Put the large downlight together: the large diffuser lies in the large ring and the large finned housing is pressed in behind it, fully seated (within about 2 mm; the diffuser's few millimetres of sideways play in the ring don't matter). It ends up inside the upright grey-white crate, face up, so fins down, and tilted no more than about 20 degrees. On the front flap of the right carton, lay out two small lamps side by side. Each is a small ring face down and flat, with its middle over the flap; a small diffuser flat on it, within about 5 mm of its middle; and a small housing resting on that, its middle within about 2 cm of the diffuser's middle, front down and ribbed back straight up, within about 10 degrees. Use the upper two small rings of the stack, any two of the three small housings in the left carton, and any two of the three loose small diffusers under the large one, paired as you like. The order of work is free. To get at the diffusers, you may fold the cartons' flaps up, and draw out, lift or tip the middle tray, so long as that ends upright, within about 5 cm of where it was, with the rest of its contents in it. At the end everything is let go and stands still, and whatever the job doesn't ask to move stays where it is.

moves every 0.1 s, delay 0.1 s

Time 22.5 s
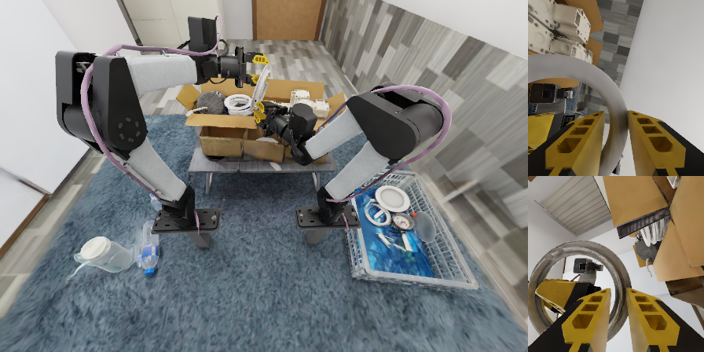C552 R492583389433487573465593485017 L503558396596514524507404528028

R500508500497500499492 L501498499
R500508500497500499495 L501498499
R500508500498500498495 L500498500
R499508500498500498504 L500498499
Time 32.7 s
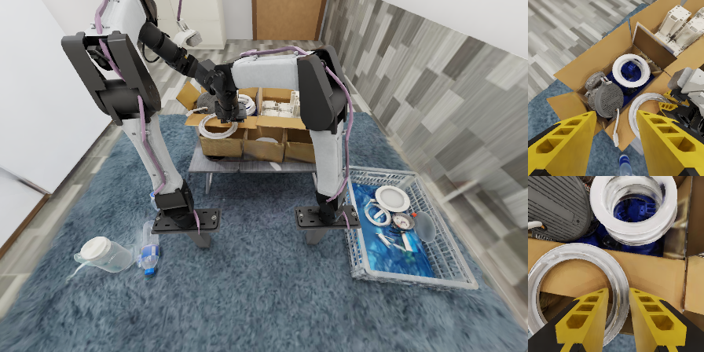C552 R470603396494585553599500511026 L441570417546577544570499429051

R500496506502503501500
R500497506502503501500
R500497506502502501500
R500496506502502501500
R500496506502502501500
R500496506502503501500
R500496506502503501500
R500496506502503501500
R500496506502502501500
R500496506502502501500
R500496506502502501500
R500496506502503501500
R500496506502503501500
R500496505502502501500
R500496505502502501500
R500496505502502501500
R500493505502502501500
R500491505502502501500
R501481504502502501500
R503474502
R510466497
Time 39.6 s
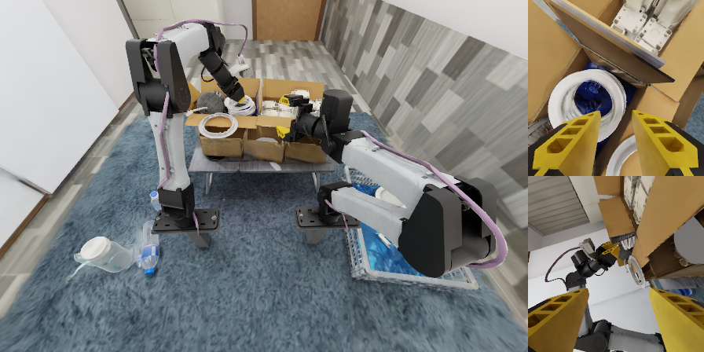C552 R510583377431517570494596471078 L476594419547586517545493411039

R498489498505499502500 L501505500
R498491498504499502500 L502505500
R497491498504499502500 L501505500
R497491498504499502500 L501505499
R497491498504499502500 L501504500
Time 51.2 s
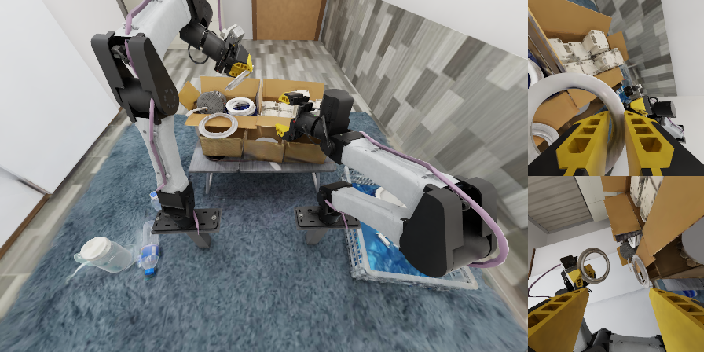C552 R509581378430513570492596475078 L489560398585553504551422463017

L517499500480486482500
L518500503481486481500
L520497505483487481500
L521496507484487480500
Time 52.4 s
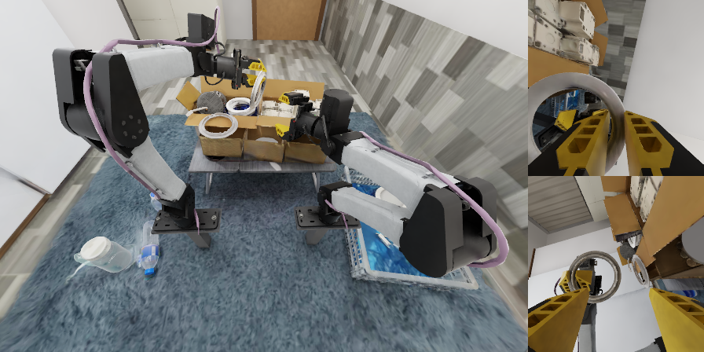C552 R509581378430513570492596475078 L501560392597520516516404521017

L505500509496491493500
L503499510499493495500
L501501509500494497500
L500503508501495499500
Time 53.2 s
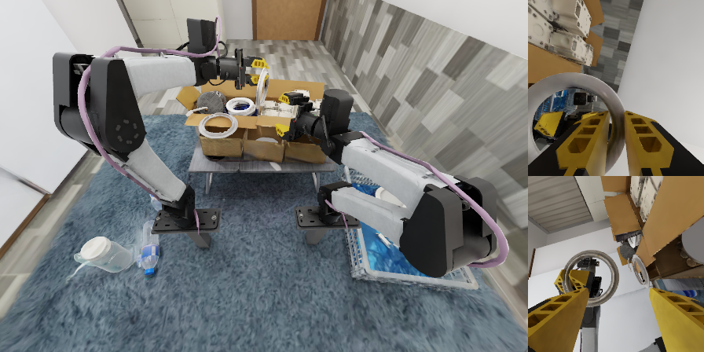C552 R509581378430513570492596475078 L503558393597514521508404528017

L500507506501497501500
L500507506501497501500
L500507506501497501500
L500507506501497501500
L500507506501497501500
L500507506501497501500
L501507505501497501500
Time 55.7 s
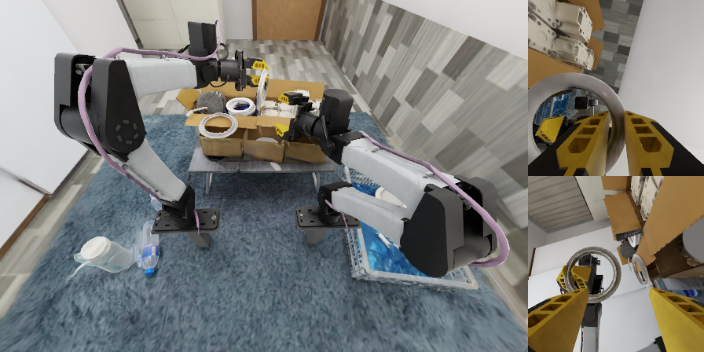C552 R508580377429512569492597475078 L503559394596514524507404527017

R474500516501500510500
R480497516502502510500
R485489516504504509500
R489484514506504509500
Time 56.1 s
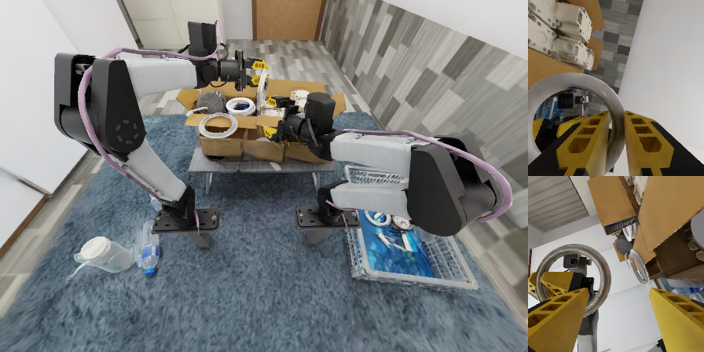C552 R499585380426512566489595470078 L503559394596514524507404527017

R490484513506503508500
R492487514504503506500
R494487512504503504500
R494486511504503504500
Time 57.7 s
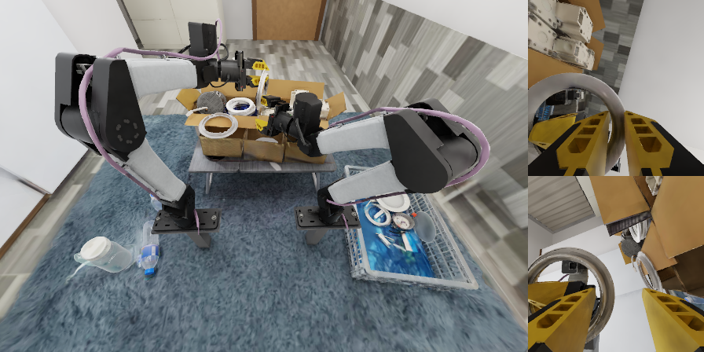C552 R493585386427506568483595473057 L503560394596514524507404527017

R499489505502501502488
R499490504502501502488
R499492504501501502488
R499494503501500501488
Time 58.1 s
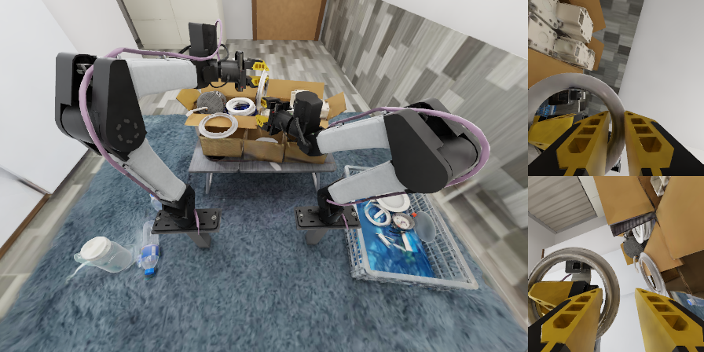C552 R493583387427504569482595475039 L503560395596514524508404527017

R499496502500500501488
R499497502500500500488 L500498500
R498499502499499500488 L500497500
R498501501498499500488 L500497500
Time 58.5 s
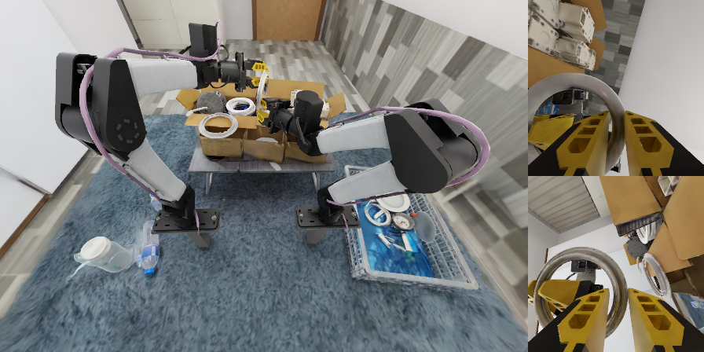C552 R493581387428502570480595477021 L503560394596515524508404528017

R498503501498499499490 L501496500
R498502501499499499491 L500496500
R498502500500499498491 L500497501
R498502500500499498495 L500497501
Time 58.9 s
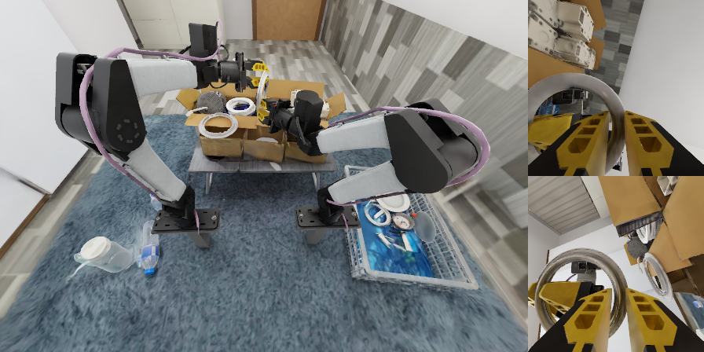C552 R493582388428502570479595476016 L503560394596515523508404527017

R498502500500499498495 L500497502
R498502500500499498494 L500497502
R498502501500499498504 L500497501
R498501500 L500497502
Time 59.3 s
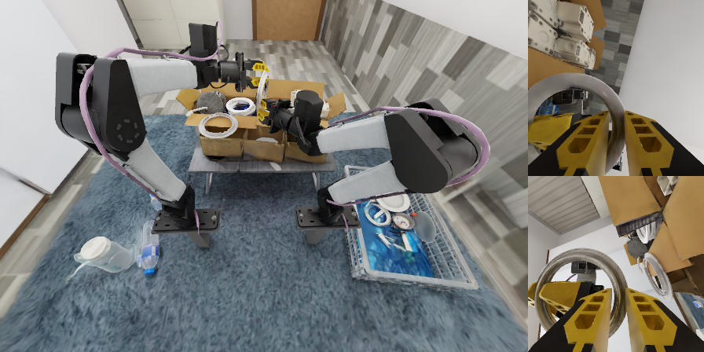C552 R493582388428502570479595476016 L503560394596515523508404527017

R498501501 L500497502
R498502501 L500497502
R498502501 L500497502
R498502501 L500497502
R498501500 L500497501
R498501500 L500497501
R498502500 L500497501
R498502500 L500497501
R498501500 L500497501
R498501500 L500497501
R498502500 L500497500
R498502500 L500497500
R498502500 L500497500
R498502500 L500497500
R498502500 L500497500
R498502500 L500497500
R498502500 L501497500
R498502500 L501498500
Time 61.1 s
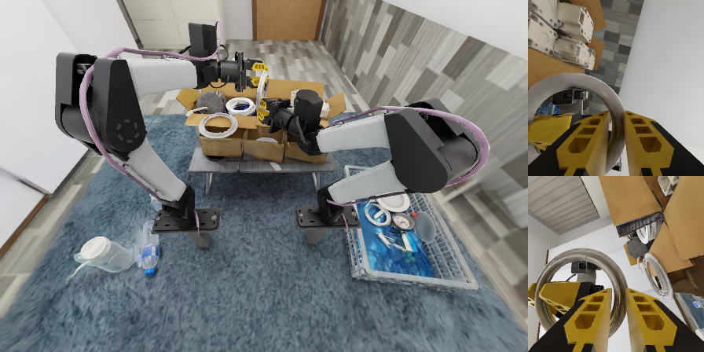C552 R493581388428502570479595476016 L503560394596514523508404527017

R499502499 L501498499
R499502499 L501498499
R499502499 L501498499
R499502499 L501498499501501499534
R499502499 L501498499501501499534
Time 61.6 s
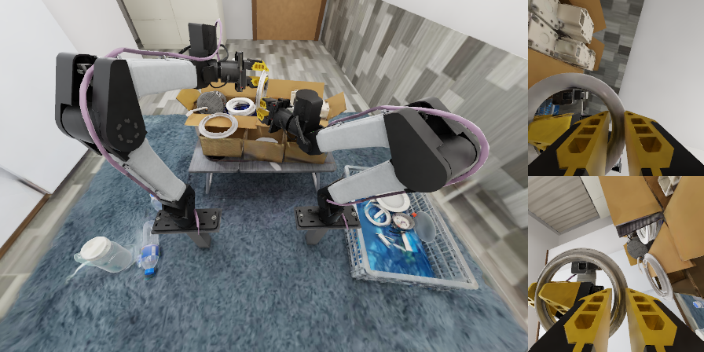C552 R493582388428503570480595476016 L502560395596514524507404528023

L501499499501501500521
R501495500 L501501498
R501494500 L501501497
R502494500 L501501497
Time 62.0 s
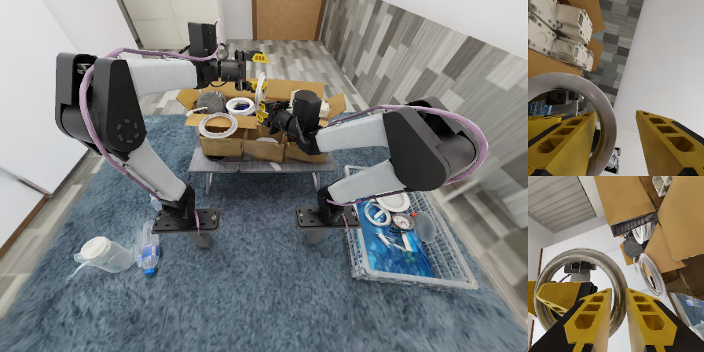C552 R492584388427505568483595475016 L503559395596513525506404529050

R502494500 L495501496
R502494500 L490500494502502501500
R502494501 L480499491502502501500
R502494501 L471497487502503501500
R504494500499501500500 L470498485502503501500
R506494499498502497500 L476501483502505502500
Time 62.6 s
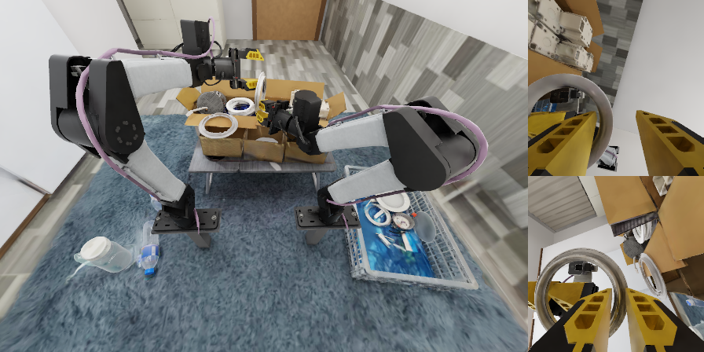C552 R492583387427505568483595475016 L497557396595513527505404529050

R512495498495503491500 L486506485504507503494
R516492497493504485500 L493513489504509506494
R521495496491504480500 L495517494508511510490
R524503496488505477500 L493519499512514513494
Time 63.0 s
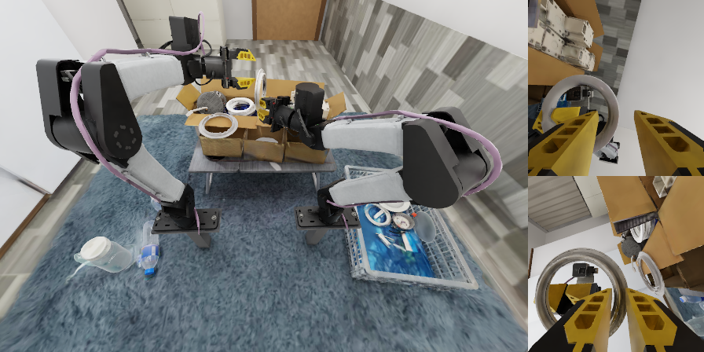C552 R494579386428513568491596472016 L492557394596514525508404525044

R527514495485506474500 L491523502515516516500
R528521494483507472500 L490528500516517517500
R532521494483508471500 L491531496516518518500
R537518494485508471500 L490531492516519517500
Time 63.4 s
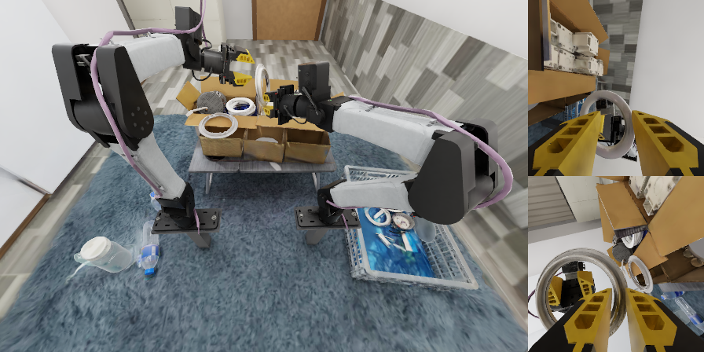C552 R499577384434535567511592463016 L491560399595526519525403508039

R542519495485508471500 L489529492516519517500
R545522495485508471500 L488529494516518518500
R546523494485508471500 L488529494516518518500
R546521493485507471500 L487529494515518518500
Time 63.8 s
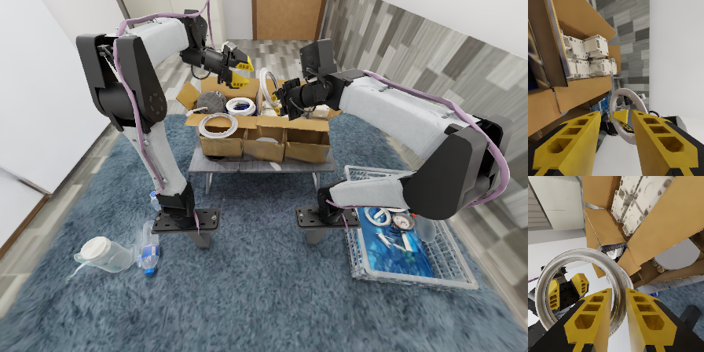C552 R508579383449557564531582452016 L489565402591539511541410485039

R546517493486507471500 L487528495515517518500
R547515493486507471500 L486528496515517518500
R548514492486507471500 L486527497515517518500
R549514492486507471500 L487526498514518518500
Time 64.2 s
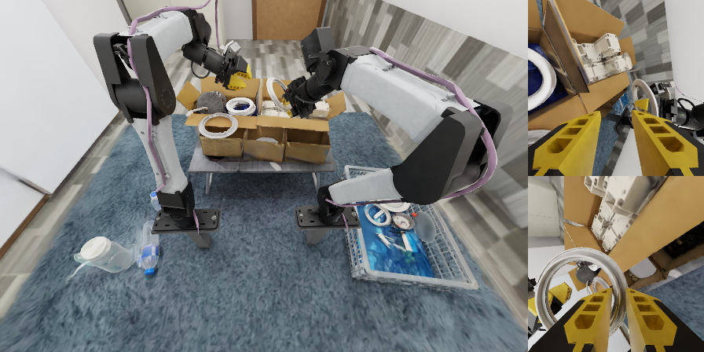C552 R518582383467575557548565442016 L486571404584554508553423463039

R549513491487507470500 L488526498514518518500
R550512490487507470500 L488526498514518518500
R550510490487507470500 L488527498514518518500
R552508491488507470500 L489526499514519518500
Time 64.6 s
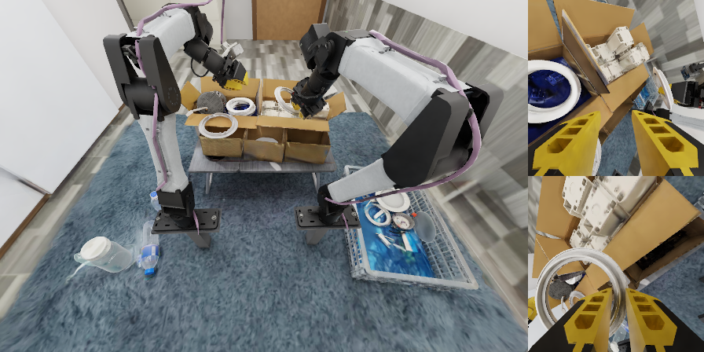C552 R529585381489587548560544433016 L482576408574567509559442444039

R552507491488507470500 L490526499514519519500
R552506490488507469500 L490526500513519519500
R549507492488507470500 L489525501514518519500
R547508494489507472500 L489525503514519518500
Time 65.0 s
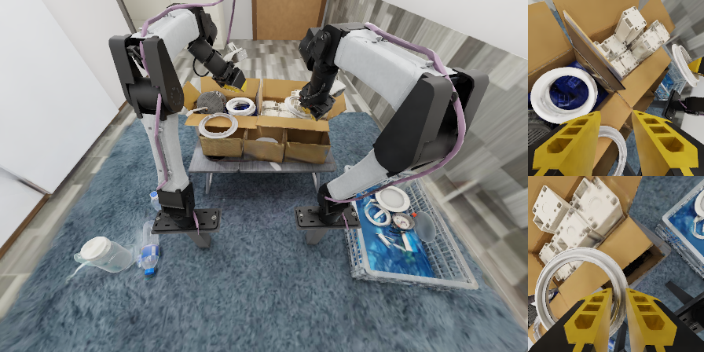C552 R540587380513592538566520428016 L479581410562578512559464428039

R540516500492506477500 L491528505513518517500
R532520504495506482500 L493531505511517516500
R524518504497505487500 L495529501506514512500
R518519504498504490500 L498528502503511509500
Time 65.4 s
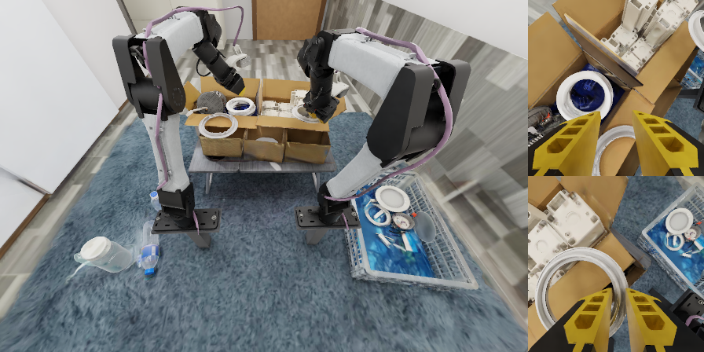C552 R547592381529591530567503425016 L477586415551584519554486417039

R515517505499504493500 L501527502500509506500
R514517504500504493500 L503530501498507504500
R513513502499504494500 L503528497496507503500
R513512501500504494500 L502526495495506502500
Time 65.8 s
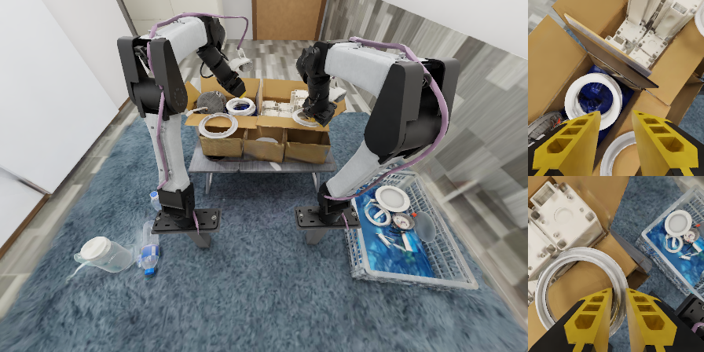C552 R548597383531590529567501426016 L477589418547585522551495414039

R513510500500504494500 L502523495495506502500
R513512499499504494500 L503523495494505501500
R513509498499505494500 L503523492493505501500
R513510498499505494500 L503523492493505501500
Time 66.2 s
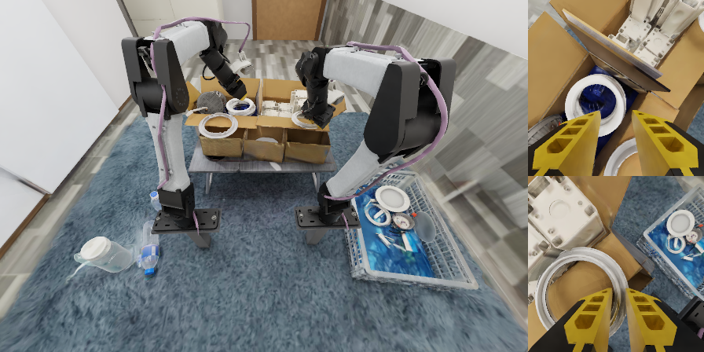C552 R548599384531590530567502426016 L478592420546586523550496414039

R513511497499505494500 L503522492493505501500
R513511496499505494500 L503522492493505501500
R514510496499505494500 L503522492493505501500
R513507496499505494514 L502519491493505501500
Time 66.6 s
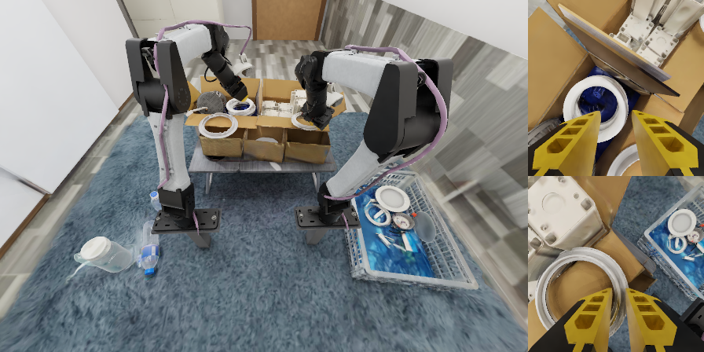C552 R548601384531590530567502426016 L479594421546586523550496414039

R513506496499505494513 L501516489494505501500
R513505496499505494509 L501515489494505501500
R514505495498505494500 L501514489494505501500
R514505494498505494500 L501514488494505501500
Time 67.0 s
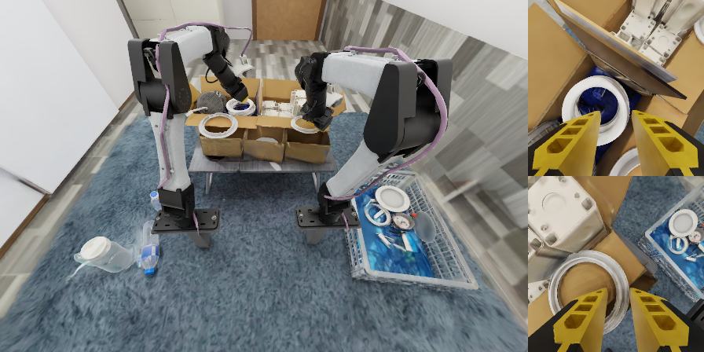C552 R548601385531590531567502426028 L479595422546586523550496413039

R514505494498505494500 L501514488494505500500
R514505494498505494500 L500514488494505500500
R514505494498505494500 L500514488494505500500
R514505493498505494500 L500515487493505500500
R514505493497505494500 L500515487493505501500
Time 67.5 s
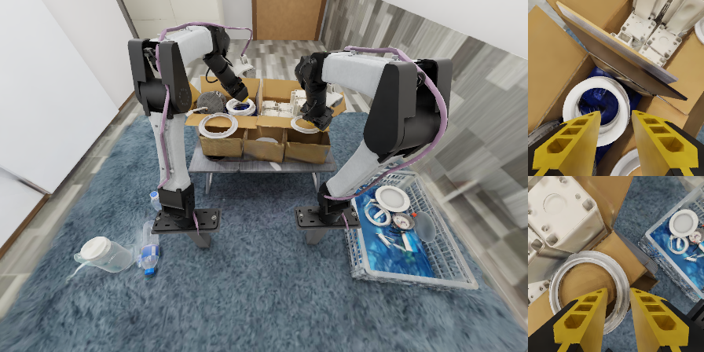C552 R548601385531590531567502426028 L479595422546586523550497413039

R511504494498504495500 L500515487493505501500
R510503495498504496500 L500515487493505501500
R509503495498504496500 L500515487493505501500
R509503495498503496500 L500515487493505501500
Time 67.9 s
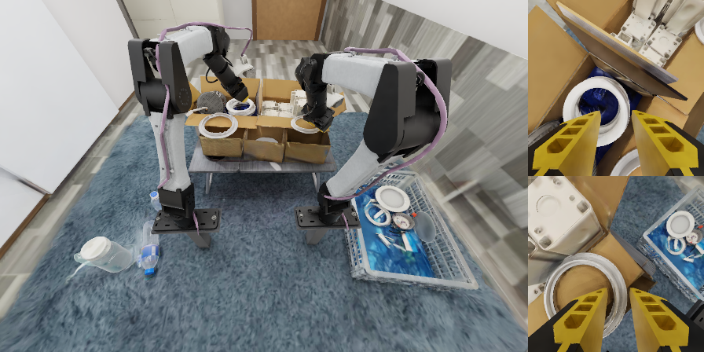C552 R549602385533589530566501425028 L479595422546586523550497413039

R509503495498503496500 L500514487493504500500
R509503495498503496500 L500511489494503500500
R509503495498504496500 L501506492496502499500
R509503495498504496500 L502502495498502498500
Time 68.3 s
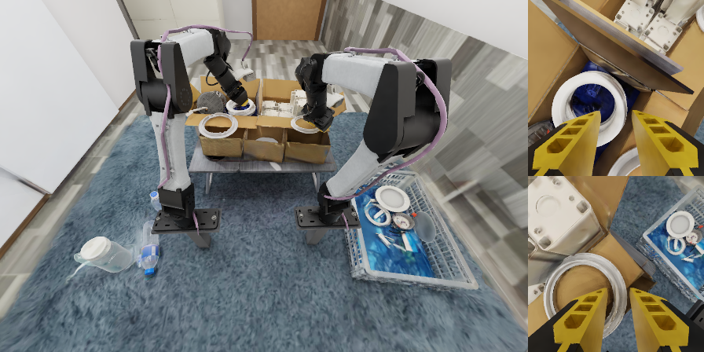C552 R550602385533589530566501425028 L479598420545587518548494412039

R507504494498503497500 L502501496
R506503494498503498500 L502501496
R506503494498503498500 L502501496
R506502495498503498500 L502501496
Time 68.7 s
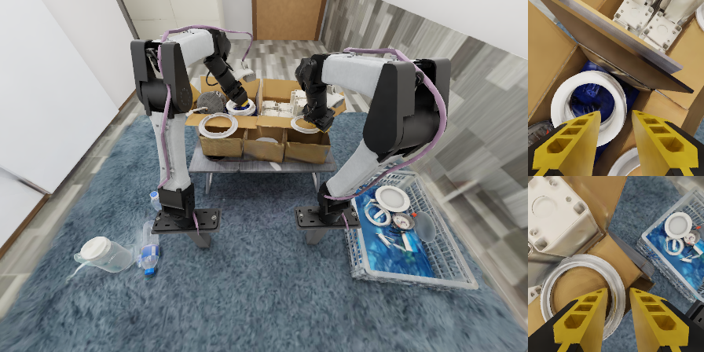C552 R550602385534589530566500425028 L479598420545588518547494412039

R506502495498503498500 L502501496
R506502495498503498500 L501501497
R505502495498502498500 L501500498
R505502495499502498500
